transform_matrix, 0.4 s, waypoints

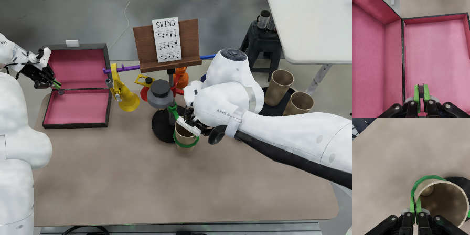R 439 -78 184, -13 23 -97, 63 77 9, 5. L 725 496 118, 1 -50 -87, -100 -1 0, 9. Camera -1 -8 982, 54 0 -84, -2 -100 -1
right matrix: -0.762 0.633 -0.133 0.439 0.599 0.768 0.226 -0.078 0.245 0.092 -0.965 0.184; gripper: 0.005
left matrix: 0.002 -1.000 0.006 0.725 -0.866 -0.005 -0.501 0.496 0.501 -0.004 -0.866 0.118; gripper: 0.009

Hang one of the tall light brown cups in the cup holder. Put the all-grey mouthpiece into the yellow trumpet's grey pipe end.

right matrix: -0.762 0.632 -0.138 0.439 0.598 0.770 0.223 -0.078 0.247 0.087 -0.965 0.175; gripper: 0.000
left matrix: 0.003 -1.000 0.006 0.725 -0.866 -0.006 -0.500 0.497 0.500 -0.004 -0.866 0.118; gripper: 0.000
